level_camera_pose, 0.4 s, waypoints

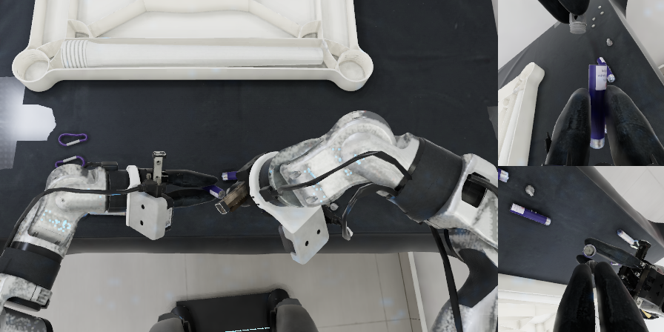R 1 556 117, -42 90 8, -69 -27 -67, 3. L -40 606 133, 93 35 10, -11 56 -82, 11. Camera 719, 3 96 26, 100 -3 0
R500639279458590508431473433003 L490652283593535510489556418011

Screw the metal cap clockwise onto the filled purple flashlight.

R501640280460591509430476433000 L490652283593535510489556418000
